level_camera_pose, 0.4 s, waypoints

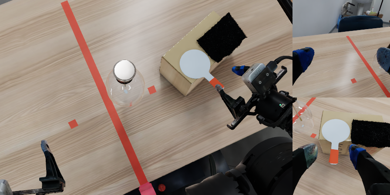R 169 728 243, -62 47 63, 70 -4 72, 46. L -234 659 91, -9 10 99, 99 -4 10, 92. Camera 895, 0 96 27, 100 0 0
R542682311438547563570496572046 L441665273491510599599496510092

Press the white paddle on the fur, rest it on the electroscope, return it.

R545684310439550562571500570045
